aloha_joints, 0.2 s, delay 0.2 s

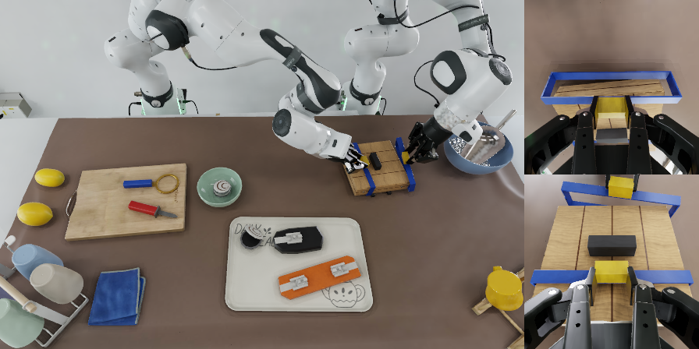R joints 39 38 18 -91 64 154 -99, 411 294 66, -10 78 -62, 99 13 -1, 34. L joints 1 -15 6 -146 -15 125 -70, 407 441 81, -4 -26 -97, 100 -2 -4, 34. Camera 1044 -44 891, -58 3 -81, 3 100 1
[0.011, -0.264, 0.107, -2.546, -0.266, 2.185, -1.216, 0.39, 0.689, 0.670, 0.312, -1.595, 1.125, 2.692, -1.733, 0.38]

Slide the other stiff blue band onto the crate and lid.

[0.009, -0.282, 0.103, -2.581, -0.272, 2.212, -1.215, 0.00, 0.685, 0.688, 0.318, -1.579, 1.132, 2.688, -1.748, 0.00]
